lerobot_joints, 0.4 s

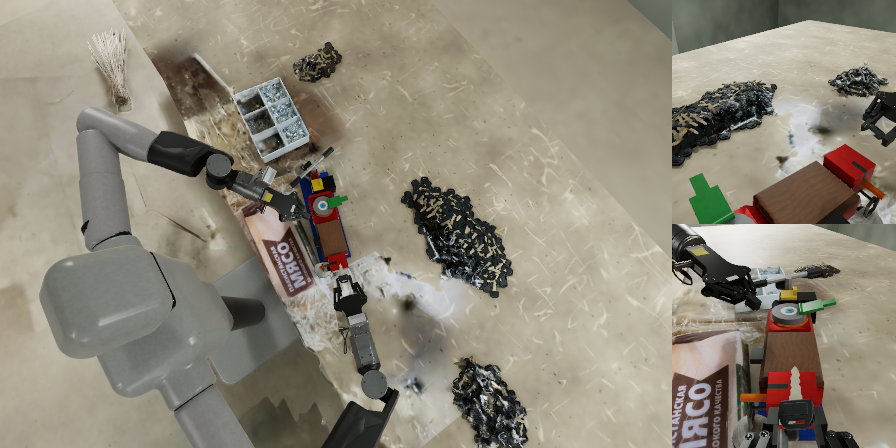R joints 116 87 -133 -107 76 -8 47, 399 -167 152, 31 92 -25, 94 -33 -2, 26. L joints -78 73 88 -129 -86 18 0, 415 43 154, 51 -76 -40, -81 -58 7, 0. Camera 336 -203 1046, 15 20 -97, 83 -56 1
{"right_j1.pos": 116.1, "right_j2.pos": 86.7, "right_j3.pos": -133.3, "right_j4.pos": -107.4, "right_j5.pos": 76.3, "right_j6.pos": -7.5, "right_j7.pos": 47.2, "right_grip.pos": 36, "left_j1.pos": -78.4, "left_j2.pos": 72.9, "left_j3.pos": 88.0, "left_j4.pos": -129.1, "left_j5.pos": -86.2, "left_j6.pos": 17.7, "left_j7.pos": 0.5, "left_grip.pos": 0}

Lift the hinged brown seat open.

{"right_j1.pos": 116.1, "right_j2.pos": 86.7, "right_j3.pos": -133.3, "right_j4.pos": -107.4, "right_j5.pos": 76.3, "right_j6.pos": -7.5, "right_j7.pos": 47.2, "right_grip.pos": 0, "left_j1.pos": -67.8, "left_j2.pos": 65.6, "left_j3.pos": 94.9, "left_j4.pos": -123.0, "left_j5.pos": -66.6, "left_j6.pos": -0.8, "left_j7.pos": -6.6, "left_grip.pos": 0}
